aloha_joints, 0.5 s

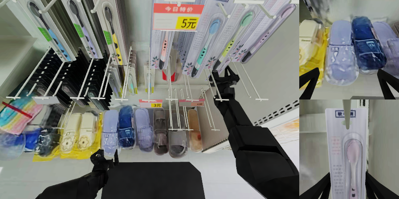R joints -20 13 -2 -46 -8 11 -45, 676 -323 583, 93 1 36, 1 -100 0, 55. L joints 8 -6 14 1 -14 -6 50, 353 266 222, 85 0 -53, 0 -100 0, 99. Torso joints 107. Base. Camera 220 24 1056, 50 -1 -86, -1 -100 0
[0.137, -0.104, 0.245, 0.011, -0.240, -0.105, 0.864, 0.99, -0.343, 0.223, -0.031, -0.797, -0.134, 0.183, -0.782, 0.55, 0.107, 0.000, 0.000, 0.000]

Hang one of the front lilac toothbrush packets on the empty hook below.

[0.137, -0.104, 0.245, 0.011, -0.240, -0.105, 0.864, 0.99, -0.361, 0.222, -0.026, -0.760, -0.128, 0.183, -0.796, 0.45, 0.107, 0.000, 0.000, 0.000]
